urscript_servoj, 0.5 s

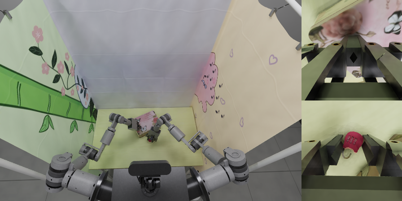R joints 143 -98 -111 -41 29 83 -118, 421 -27 38, -4 20 -98, 43 89 17, 32. L joints 47 93 94 62 -23 -80 65, 518 68 102, 22 -37 -90, 97 5 22, 0. Camera -151 10 1547, 56 -3 -83, -3 -100 1
servoj([2.4998, -1.7119, -1.9315, -0.7138, 0.5137, 1.4481, -2.0652]) # right
rq_move(146) # right
servoj([0.8284, 1.6207, 1.6415, 1.0785, -0.3936, -1.3934, 1.1273]) # left
rq_move(255) # left

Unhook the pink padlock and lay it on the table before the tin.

servoj([2.5388, -1.7131, -1.9593, -0.6281, 0.5784, 1.4321, -2.0635]) # right
rq_move(164) # right
rq_move(254) # left
